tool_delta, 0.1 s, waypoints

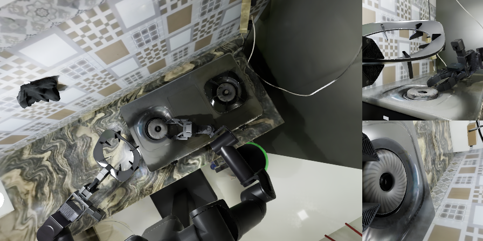R -85 969 49, -92 40 3, 4 -1 100, 61. L -347 853 -142, 63 6 78, -3 100 -5, 7. Camera 1146, -1 100 10, 100 1 0

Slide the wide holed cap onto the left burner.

R502500504500500500499 L500500500500500500493
